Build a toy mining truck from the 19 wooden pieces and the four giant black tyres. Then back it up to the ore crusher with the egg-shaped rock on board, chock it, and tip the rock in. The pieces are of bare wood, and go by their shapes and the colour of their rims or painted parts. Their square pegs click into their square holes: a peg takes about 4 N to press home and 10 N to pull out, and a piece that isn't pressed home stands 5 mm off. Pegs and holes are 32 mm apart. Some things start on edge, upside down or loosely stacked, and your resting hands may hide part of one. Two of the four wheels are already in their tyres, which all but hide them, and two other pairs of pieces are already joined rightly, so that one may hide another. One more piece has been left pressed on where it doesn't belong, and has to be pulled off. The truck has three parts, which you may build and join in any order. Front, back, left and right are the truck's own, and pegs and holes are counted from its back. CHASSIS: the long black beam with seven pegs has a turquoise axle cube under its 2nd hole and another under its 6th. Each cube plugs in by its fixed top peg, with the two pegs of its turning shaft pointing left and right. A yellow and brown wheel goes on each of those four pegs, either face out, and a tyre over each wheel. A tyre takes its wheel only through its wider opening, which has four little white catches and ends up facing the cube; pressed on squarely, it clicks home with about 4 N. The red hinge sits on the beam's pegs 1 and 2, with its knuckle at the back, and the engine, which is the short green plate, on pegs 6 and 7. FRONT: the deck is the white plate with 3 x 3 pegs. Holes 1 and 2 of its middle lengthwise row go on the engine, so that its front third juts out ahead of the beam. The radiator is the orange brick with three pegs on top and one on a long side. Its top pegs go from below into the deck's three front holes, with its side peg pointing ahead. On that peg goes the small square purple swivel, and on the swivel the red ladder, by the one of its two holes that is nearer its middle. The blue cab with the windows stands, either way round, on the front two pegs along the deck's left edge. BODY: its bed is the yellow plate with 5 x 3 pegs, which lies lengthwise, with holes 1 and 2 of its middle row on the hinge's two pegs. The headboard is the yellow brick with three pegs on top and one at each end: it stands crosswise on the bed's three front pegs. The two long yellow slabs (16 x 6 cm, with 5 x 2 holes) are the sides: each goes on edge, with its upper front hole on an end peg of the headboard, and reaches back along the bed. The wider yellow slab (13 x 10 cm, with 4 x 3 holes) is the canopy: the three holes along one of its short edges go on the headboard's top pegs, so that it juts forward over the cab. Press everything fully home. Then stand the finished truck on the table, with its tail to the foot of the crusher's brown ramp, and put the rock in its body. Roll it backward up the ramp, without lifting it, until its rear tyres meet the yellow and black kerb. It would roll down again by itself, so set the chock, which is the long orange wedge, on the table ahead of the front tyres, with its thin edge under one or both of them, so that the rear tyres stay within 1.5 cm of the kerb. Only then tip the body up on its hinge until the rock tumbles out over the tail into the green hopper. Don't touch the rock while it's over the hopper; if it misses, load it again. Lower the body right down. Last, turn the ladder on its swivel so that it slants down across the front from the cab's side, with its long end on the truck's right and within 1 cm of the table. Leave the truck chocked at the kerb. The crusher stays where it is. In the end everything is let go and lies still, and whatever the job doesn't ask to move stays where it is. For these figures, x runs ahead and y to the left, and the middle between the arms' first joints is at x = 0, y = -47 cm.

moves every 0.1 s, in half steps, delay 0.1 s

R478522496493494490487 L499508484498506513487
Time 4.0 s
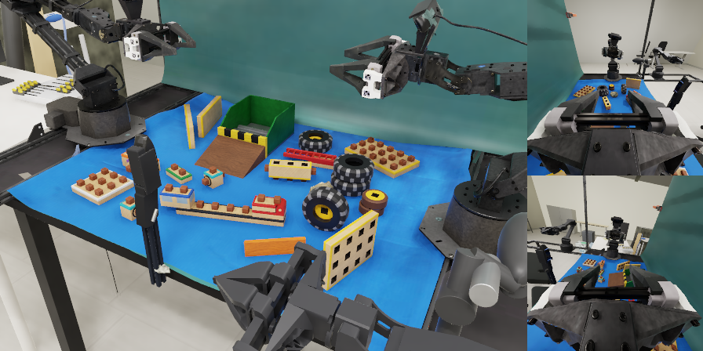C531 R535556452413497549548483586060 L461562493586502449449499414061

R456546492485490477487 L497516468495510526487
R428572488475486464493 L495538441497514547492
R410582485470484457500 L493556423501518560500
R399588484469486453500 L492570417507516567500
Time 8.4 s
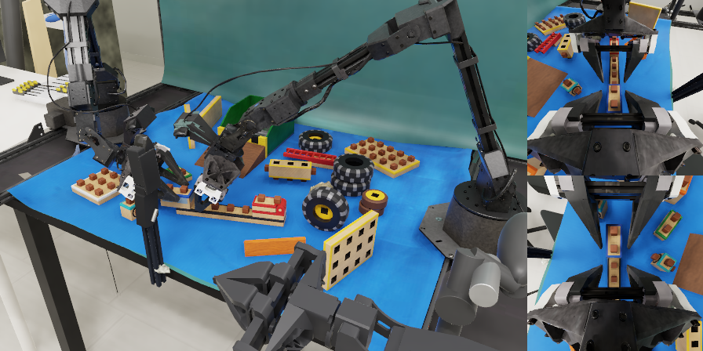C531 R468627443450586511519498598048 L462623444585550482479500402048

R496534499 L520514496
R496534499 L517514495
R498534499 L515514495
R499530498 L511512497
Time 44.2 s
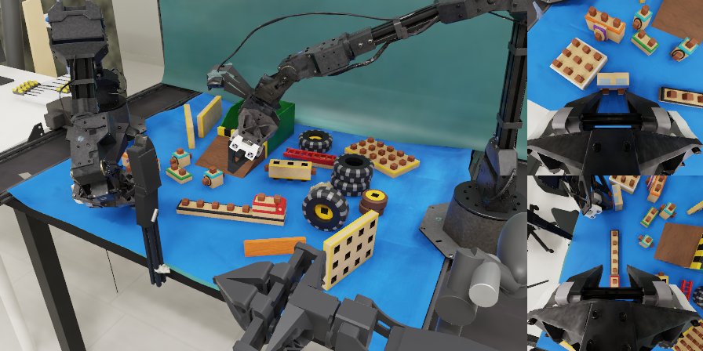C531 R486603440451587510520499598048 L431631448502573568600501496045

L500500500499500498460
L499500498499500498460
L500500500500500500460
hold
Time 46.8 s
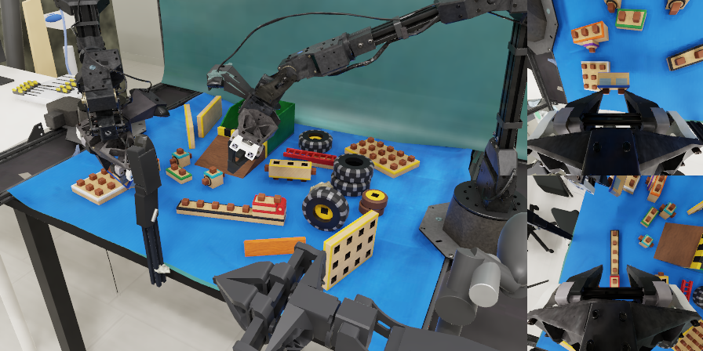C531 R486603440451587510520499598048 L425615451482592536566538435045

L474492516471570563490
L474494516471570565490
L474496518471570565490
L474500518471570565490
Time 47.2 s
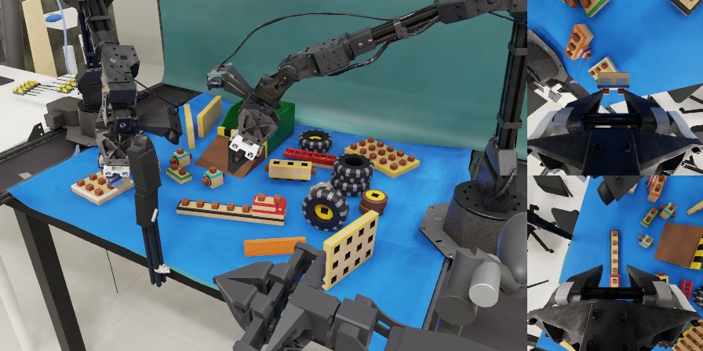C531 R486603440451587510520499598048 L421613454460586532503536407045

L474504518473570564490
L472512519476570566490
L474516516476570566490
L480522510482554551490
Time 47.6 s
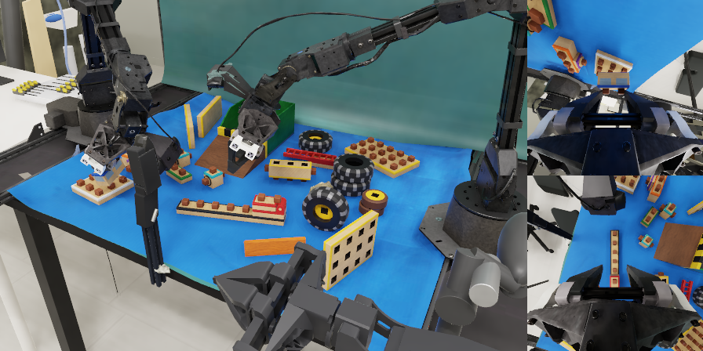C531 R486603440451587510520499598048 L416613458445573540451510414045

L487526504488538537490
L491520498493518519490
L494514495498508509490
L496510495
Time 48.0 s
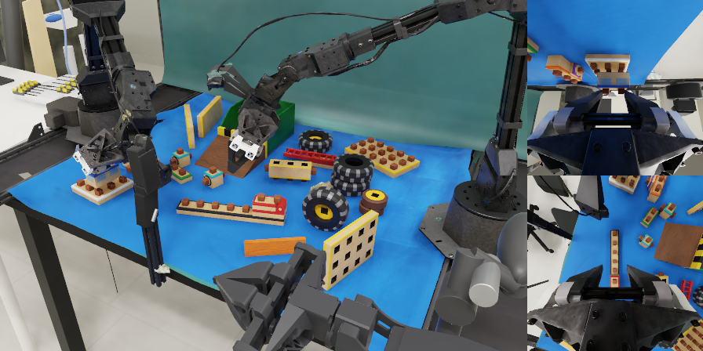C531 R486603440451587510520499598048 L415615459442568544440501420045

L496508495
L498508494
L498508494
L496506495
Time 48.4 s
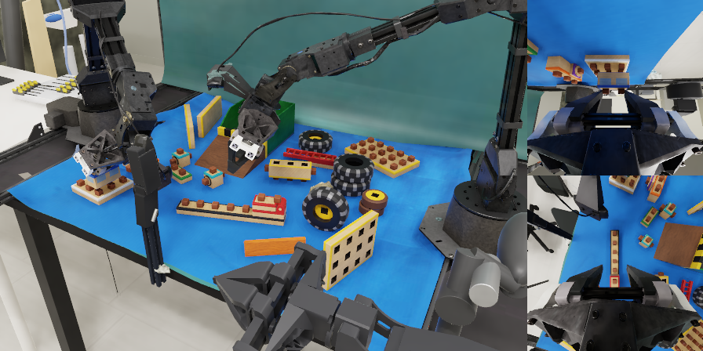C531 R486603440451587510520499598048 L415615459441568545440501420045

L497504497
hold
hold
hold
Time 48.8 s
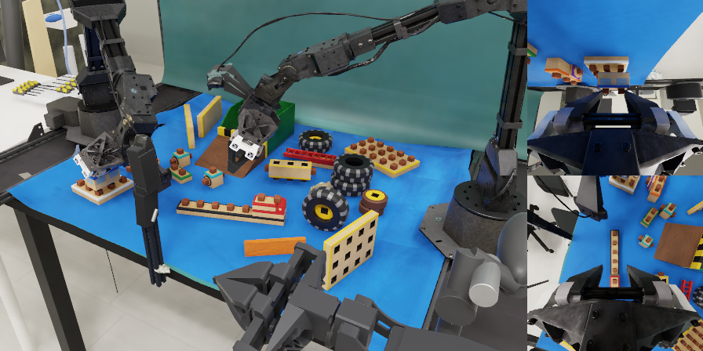C531 R486603440451587510520499598048 L415616458441567545440500420045

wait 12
L501504502
L501506502500498500490
L501506502
L501506502
L501506504
L501506504
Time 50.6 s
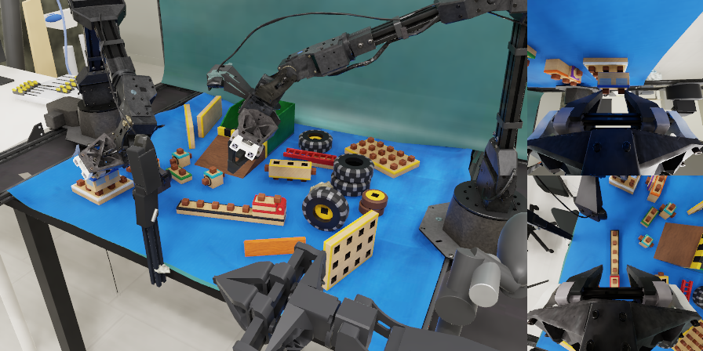C531 R486603440451587510520499598048 L415617458441568544440500420045

L499506504
L499506504
L499506504
L499506504
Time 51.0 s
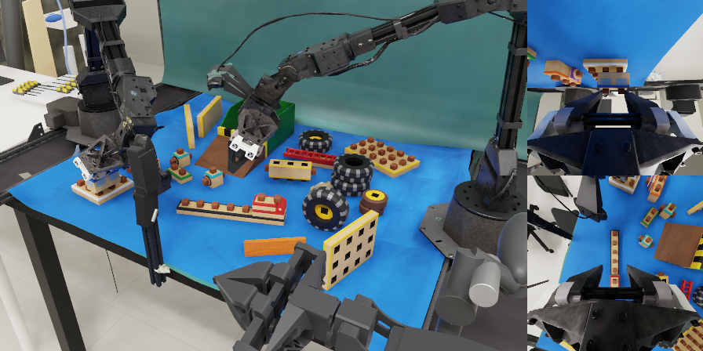C531 R486603440451587510520499598048 L415617458441568544440500420045

L499504504
L499504504
L499502504
L499502504
L499502504
L497502505
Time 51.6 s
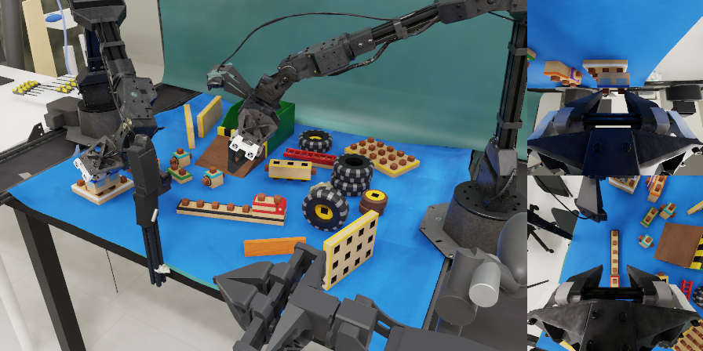C531 R486603440451587510520499598048 L415618458441568544440500420045

hold
hold
hold
hold
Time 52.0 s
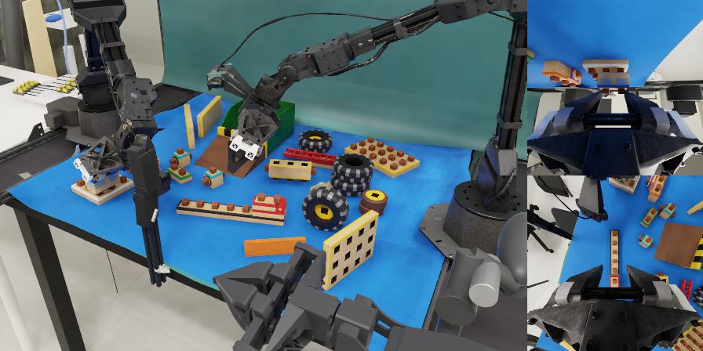C531 R486603440451587510520499598048 L415618459441567545440500420045

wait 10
L502500501
L504500501
L502502501
L502504501
hold
L500504500
L500504500
L500506500
L501506502
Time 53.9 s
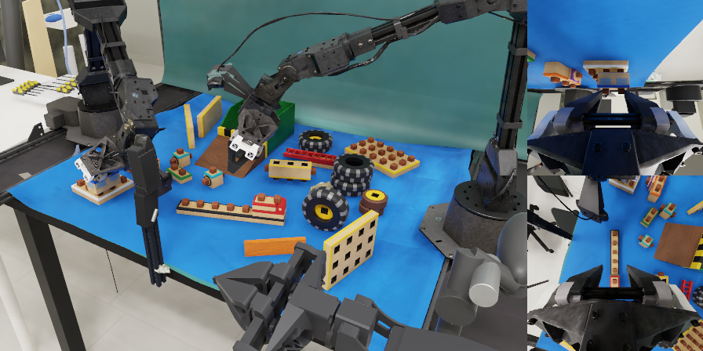C531 R486603440451587510520499598048 L415618458441567544440500420045

L501508502
L501508502
L501508502
L501508502
L501508502
L501506502
L501506502
L499506502
L500506500
L500506500
hold
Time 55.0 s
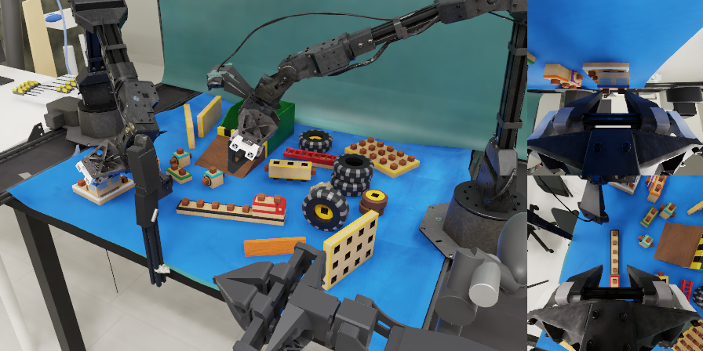C531 R486603440451587510520499598048 L415620459441567544440500420045

hold
hold
L498496499
L498496499
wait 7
L502504499
L502510499
L502514499
L500518500
L500522500
L500526500
L500524500
L500522500
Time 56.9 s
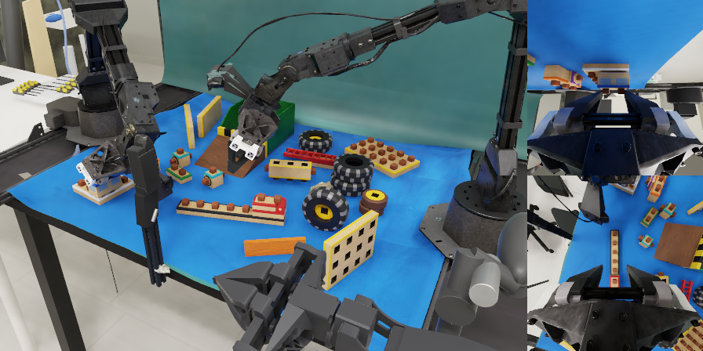C531 R486603440451587510520499598048 L415621459441567544440500420045

L500518500
L500518500
L500510500499500498490
L500500500
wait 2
L499506498
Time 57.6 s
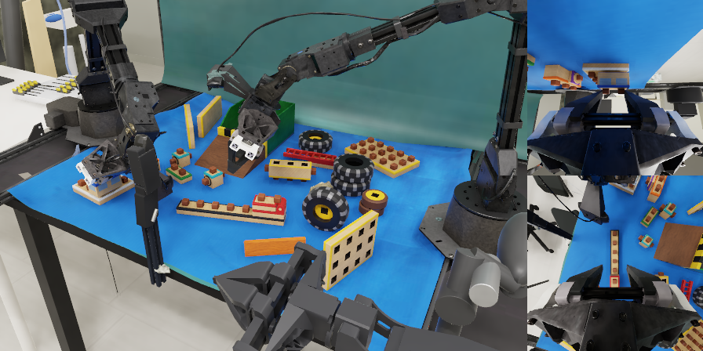C531 R486603440451587510520499598048 L415620459441567544440500420045

L500508500
L500508500
L500508500
L500506500
L499506498
L499506498
L500506500
L500506500
L499506498
L499506498
L500506500
L500506500
L499506498500500500516
L499506498500500500516
L500506500500500500513
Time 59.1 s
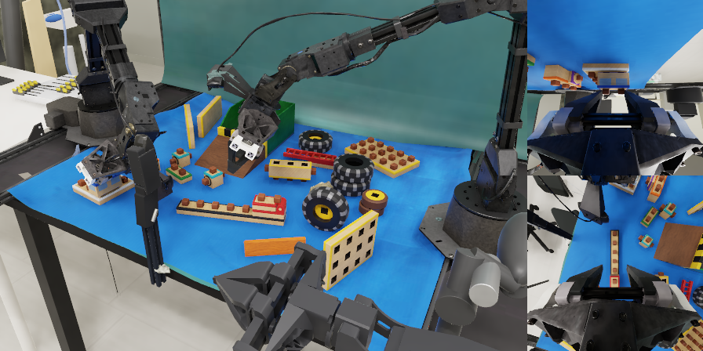C531 R486603440451587510520499598048 L415620458441568544440500420057

L501504502
hold
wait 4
L519478488
L537454476
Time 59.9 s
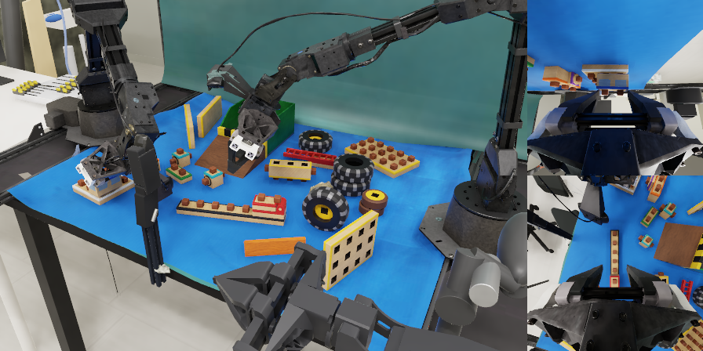C531 R486603440451587510520499598048 L416619458441567545439500420059

L531460478
L521474487
L511486495
L507488496
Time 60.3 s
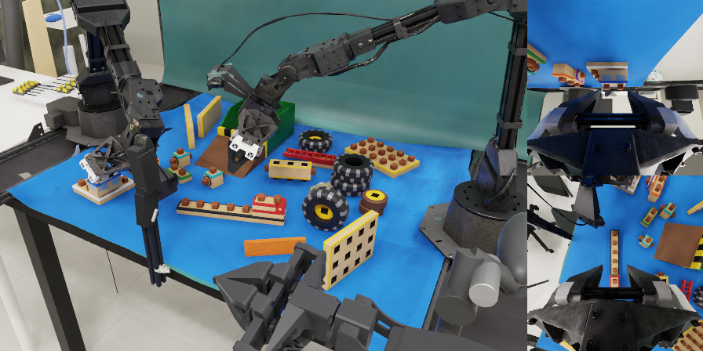C531 R486603440451587510520499598048 L419617456442567545439501421059

L507490496
L507490496
L505492496
L504494499
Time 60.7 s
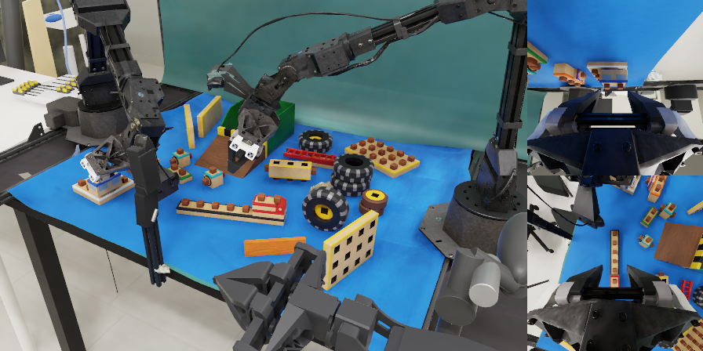C531 R486603440451587510520499598048 L420616456441567545440501420059

L500496500
L499496498
L499496498
L499496498
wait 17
L496502501489500484460
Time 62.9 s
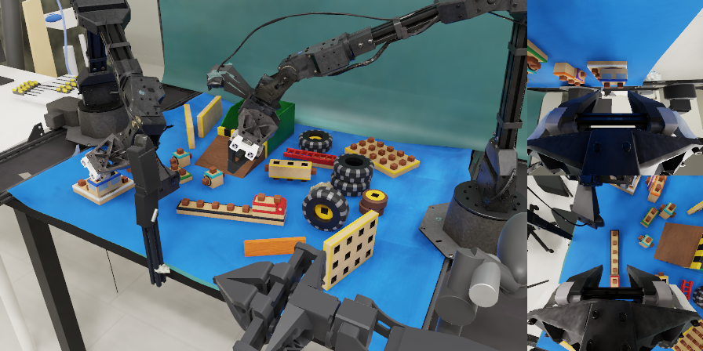C531 R486603440451587510520499598048 L420615455441568544440500420059

L493502504478498469460
L488504510466498450460
L484506511458498437474
L483508511452498431488
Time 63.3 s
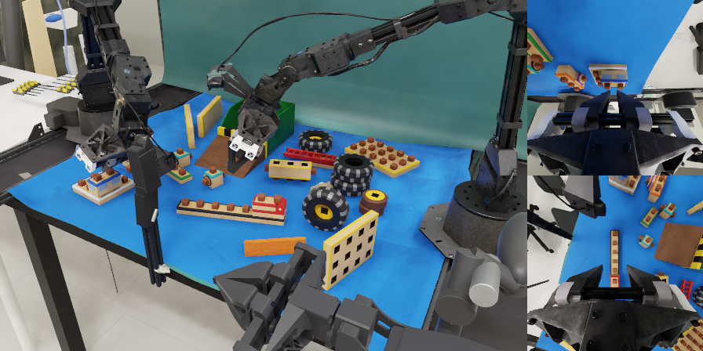C531 R486603440451587510520499598048 L418615456467591524443501418000

L487510512450498431500
L491512511462500444500
L495512510473502460500
L498512509489502478500
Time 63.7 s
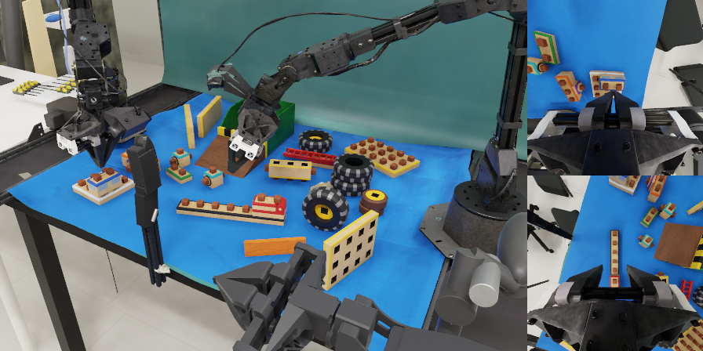C531 R486603440451587510520499598048 L417615457495600502445499417000

L500512506497504490500
L502514506
L500514506
L499514504
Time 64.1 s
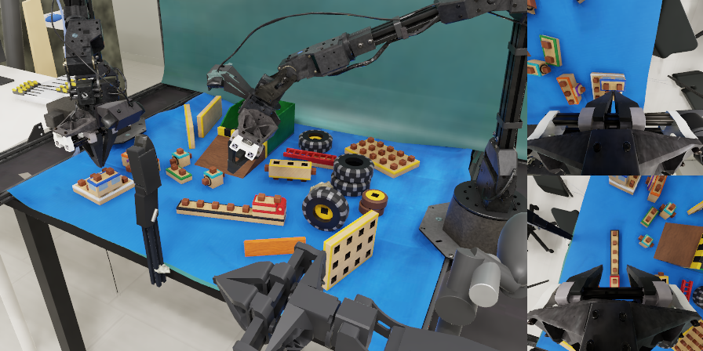C531 R486603440451587510520499598048 L417615457499600499444499417000

L499512504
L499512504
L499510502
L499508502
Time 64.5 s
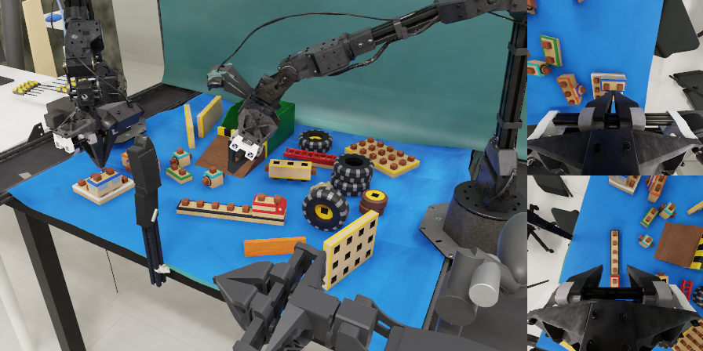C531 R486603440451587510520499598048 L417616458500600500444500417000

L501504502
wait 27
L499506498501498502500
L502512499503498503500
L504516499504498505500
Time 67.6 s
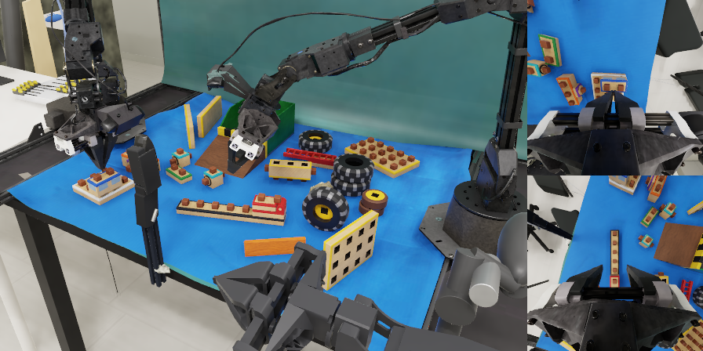C531 R486603440451587510520499598048 L416618458499600502443501418000

L505516496
L507516496502498506500
L507516496
L507508496
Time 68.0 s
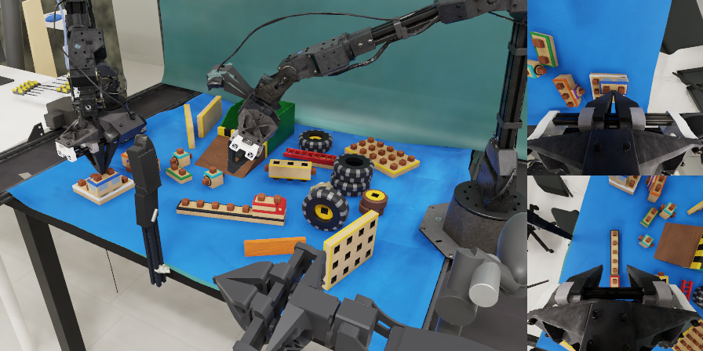C531 R486603440451587510520499598048 L416621458496600504443501418000

L505502496
L505502496
L505502496
L505502496
L505502496
L505502496
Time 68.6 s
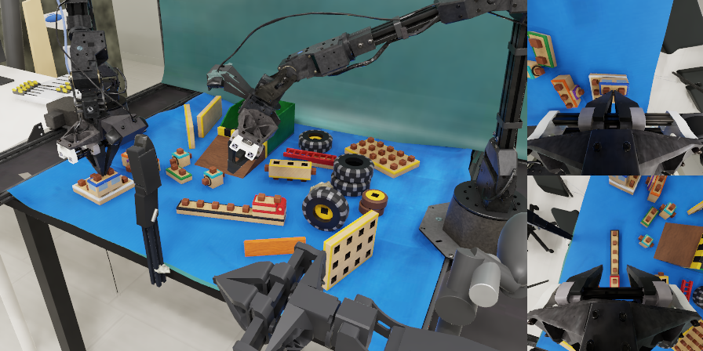C531 R486603440451587510520499598048 L416621458496600504443501418000

L505502496
L503500497
L504500499
L504500499
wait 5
L501506502
L501514502
L501512502
L499516502
